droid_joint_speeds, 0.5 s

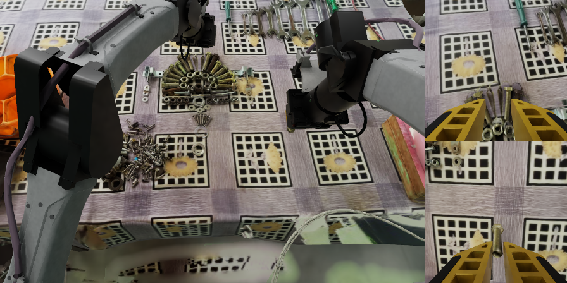R joints 2 94 65 -44 -1 1, 354 -214 85, 31 3 -95, 3 -100 -2, 10. L joints -24 145 135 -40 -7 -14, 593 -9 89, 62 -13 -77, -14 -99 5, 26. Camera 59 -16 546, 47 -4 -88, -3 -100 3

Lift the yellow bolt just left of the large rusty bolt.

[0.04, 0.12, 0.03, 0.05, 0.02, 0.00, 1.00, -0.03, 0.06, 0.04, 0.04, -0.01, 0.00, 0.73]
